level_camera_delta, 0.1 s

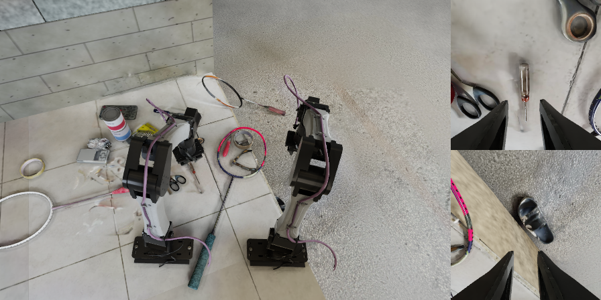R 278 872 510, 0 100 -1, 97 0 -26, 24. L -121 913 493, 0 100 1, 90 -1 44, 31. Camera 970, 1 86 51, 100 -2 0

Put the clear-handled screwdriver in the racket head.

R500500500500500500499 L500529501499500500501
